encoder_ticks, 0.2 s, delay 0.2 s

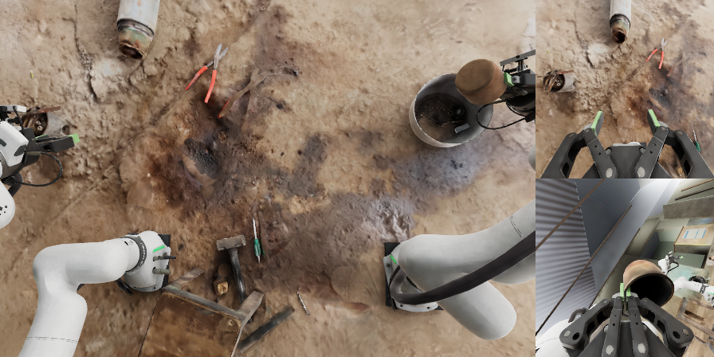R joints -42 53 0 -99 84 32 -44, 477 -614 318, 1 69 72, 0 72 -69, 7. L joints 5 -63 5 -161 1 126 10, 346 522 390, 47 -1 -88, 0 -100 1, 90. Camera 149 -197 1122, 11 18 -98, 2 -98 -18
1570,2649,2052,921,3001,2410,1543,7,2102,1333,2110,219,2056,3478,2162,90

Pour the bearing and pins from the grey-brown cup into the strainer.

1588,2630,2027,937,2949,2450,1510,0,2102,1333,2110,219,2056,3478,2162,90
